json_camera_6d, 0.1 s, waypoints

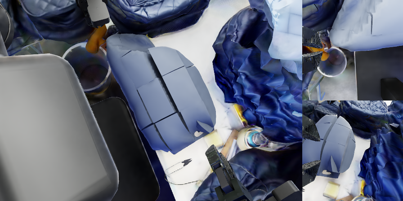R 170 135 750, -14 -59 79, 58 60 55, 41. L -172 -251 928, -3 32 95, -94 31 -13, 7. Camera 1001, 0 -18 -98
{"right": {"position": [0.170, 0.135, 0.750], "rotation": [0.801, -0.538, -0.262, 0.582, 0.597, 0.552], "gripper": 0.041}, "left": {"position": [-0.172, -0.251, 0.928], "rotation": [0.332, 0.897, -0.290, -0.943, 0.307, -0.129], "gripper": 0.007}}

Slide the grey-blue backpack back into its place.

{"right": {"position": [0.169, 0.136, 0.750], "rotation": [0.805, -0.532, -0.262, 0.577, 0.600, 0.554], "gripper": 0.043}, "left": {"position": [-0.177, -0.250, 0.938], "rotation": [0.334, 0.899, -0.285, -0.942, 0.309, -0.131], "gripper": 0.008}}
